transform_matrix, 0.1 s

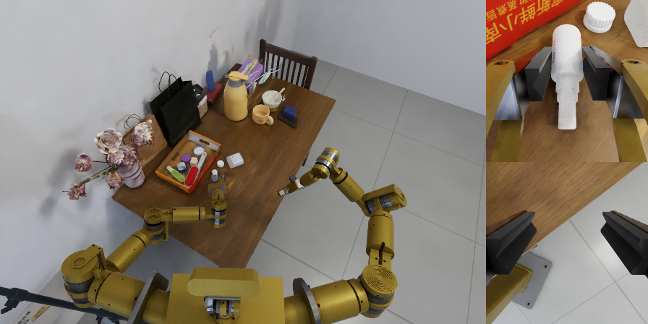R 496 -245 135, 25 18 -95, 42 -91 -6, 64. L 641 125 23, 75 15 -64, 28 -95 10, 29. Camera -124 -40 1334, 55 1 -83, 3 -100 1
right matrix: 0.872 0.420 0.253 0.496 0.384 -0.906 0.178 -0.245 0.304 -0.058 -0.951 0.135; gripper: 0.064
left matrix: 0.597 0.282 0.751 0.641 0.257 -0.954 0.154 0.125 0.760 0.101 -0.642 0.023; gripper: 0.029

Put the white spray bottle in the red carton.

right matrix: 0.872 0.419 0.253 0.496 0.384 -0.906 0.178 -0.245 0.304 -0.058 -0.951 0.135
left matrix: 0.597 0.282 0.751 0.642 0.256 -0.954 0.154 0.126 0.761 0.100 -0.641 0.025; gripper: 0.019
